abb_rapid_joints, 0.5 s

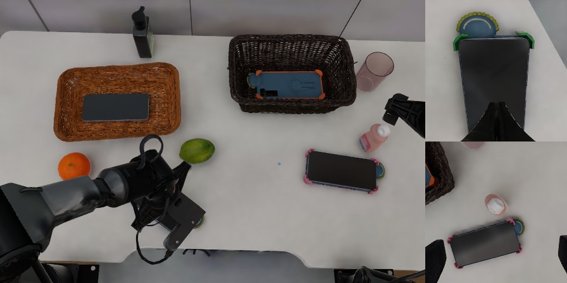R joints -16 77 -62 0 59 10, 297 -384 233, 31 -6 -95, -39 -92 -7, 99. L joints -51 100 -48 -1 45 75, 167 95 77, -1 1 -100, -81 58 2, 0. Camera 3 1 907, 35 0 -94, 2 -100 1
T_ROB_R: MoveAbsJ [-15.8,76.5,-61.7,-0.2,58.5,10.3], vmax, fine, tool0;
T_ROB_R: g_MoveTo 98.6;
T_ROB_L: MoveAbsJ [-50.8,99.8,-47.9,-0.6,44.7,74.6], vmax, fine, tool0;
T_ROB_L: g_MoveTo 0.0;

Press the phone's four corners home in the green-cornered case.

T_ROB_R: g_MoveTo 99.6;
T_ROB_L: MoveAbsJ [-51.1,99.9,-48.3,-0.4,44.6,74.2], vmax, fine, tool0;
